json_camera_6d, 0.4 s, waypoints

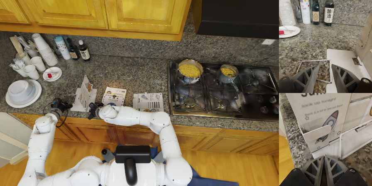R -367 124 1253, -64 -2 77, 56 -70 45, 0. L -524 45 1220, 9 -51 85, 99 2 -10, 23. Camera 1146, 1 -53 -85
{"right": {"position": [-0.367, 0.124, 1.253], "rotation": [-0.529, -0.716, -0.456, 0.557, -0.698, 0.449], "gripper": 0.000}, "left": {"position": [-0.524, 0.045, 1.220], "rotation": [-0.033, -0.859, -0.511, 0.995, 0.020, -0.098], "gripper": 0.023}}

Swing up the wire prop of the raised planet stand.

{"right": {"position": [-0.363, 0.132, 1.260], "rotation": [-0.543, -0.716, -0.437, 0.558, -0.698, 0.450], "gripper": 0.000}, "left": {"position": [-0.561, 0.026, 1.259], "rotation": [0.004, -0.946, -0.325, 0.993, 0.041, -0.106], "gripper": 0.024}}
